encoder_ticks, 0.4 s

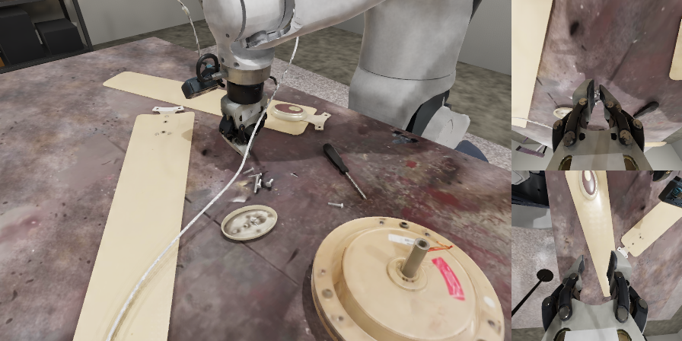R joints -105 63 83 -115 -34 -44 -20, 349 -253 201, 7 41 -91, 97 16 15, 41. L joints 7 -94 16 -43 9 -44 -60, 508 -9 38, 1 -9 -100, -100 0 -1, 7. Camera 806 355 384, -51 -57 -65, -74 67 0
855,2764,2998,737,1662,1553,1818,41,2129,983,2233,1560,2149,1549,1366,7

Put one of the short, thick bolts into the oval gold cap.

855,2764,2998,737,1662,1553,1818,42,2118,1090,2229,1466,2260,1567,1509,0
